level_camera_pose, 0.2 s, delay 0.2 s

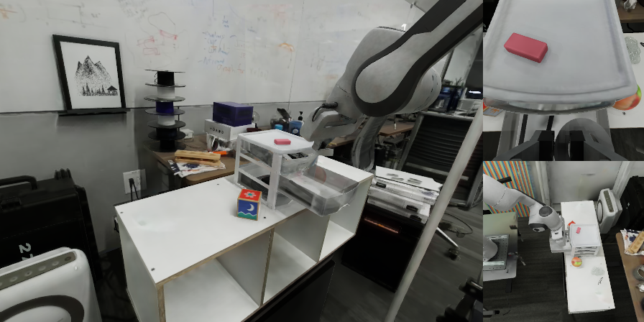R 223 175 596, -23 93 29, 79 1 61, 12. Camera 668, 3 37 93, 100 -7 0
R556544399477593529579501561012

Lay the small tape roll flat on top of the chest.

R547532414477593529580501560010
